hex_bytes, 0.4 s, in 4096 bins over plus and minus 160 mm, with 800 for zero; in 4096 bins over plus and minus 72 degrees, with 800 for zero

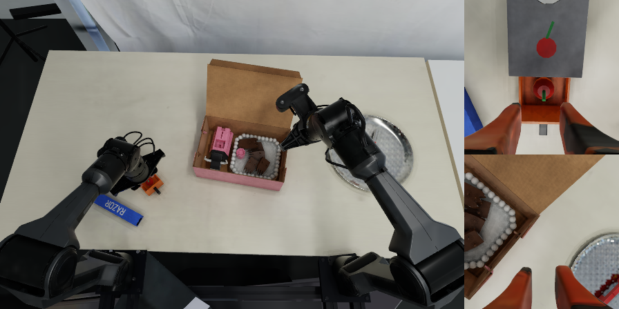R 176 649 323, 3 92 38, 84 -23 49, 21. L -253 803 248, -7 99 7, 73 0 69, 31. Camera 885, 0 93 37, 100 0 0

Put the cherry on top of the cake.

3D18A9A5592186C7C7C7A7FE8037F3800800800B0E
